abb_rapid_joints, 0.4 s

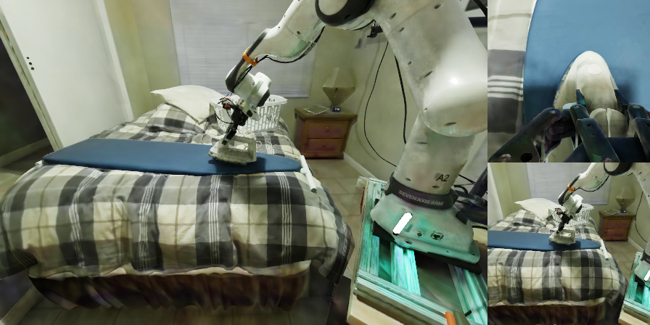R joints -9 36 -4 -103 59 147 82, 711 -105 150, 41 34 -85, 61 -79 -2, 32. Camera 150 585 493, 48 -74 -46, -84 -55 1
MoveAbsJ [-9.1,36.4,-4.1,-102.5,59.1,147.1,82.2], vmax, fine, tool0;
g_MoveTo 32.3;

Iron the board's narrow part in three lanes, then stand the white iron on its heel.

MoveAbsJ [-8.1,32.9,-1.6,-104.2,61.9,149.7,82.5], vmax, fine, tool0;
g_MoveTo 0.1;
